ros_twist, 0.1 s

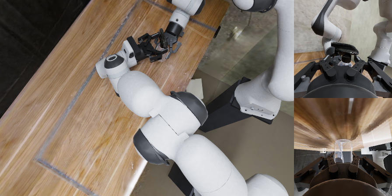R 486 -235 52, 3 93 -38, -100 3 0, 56. L 496 -249 132, -57 -82 -1, -82 57 9, 85. Camera 324 231 940, 13 -24 -96, -88 -47 0

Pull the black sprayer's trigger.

right_twist: {linear: {x: 0.000, y: 0.000, z: 0.000}, angular: {x: 0.00, y: 0.00, z: 0.00}}
right_gripper: {position: 0.017}
left_twist: {linear: {x: -0.012, y: 0.003, z: 0.001}, angular: {x: 0.00, y: 0.00, z: 0.00}}
left_gripper: {position: 0.050}
